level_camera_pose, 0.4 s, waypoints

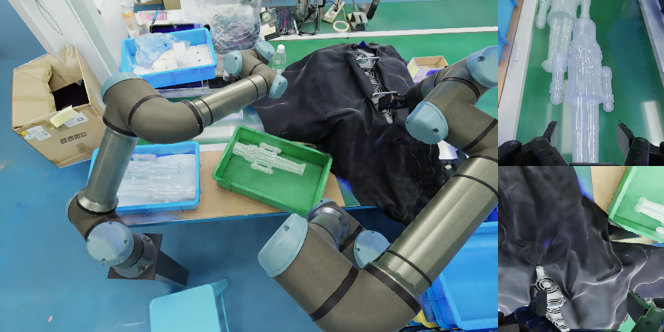R 443 605 527, -1 89 45, -100 -3 3, 88. L -76 902 798, -47 88 -5, -7 1 100, 68. Camera 1011, 2 88 48, 100 -2 0
R611651382499589545400497503088 L481726449453588495493501600068

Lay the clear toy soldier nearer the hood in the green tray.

L469747449453588498493499600068
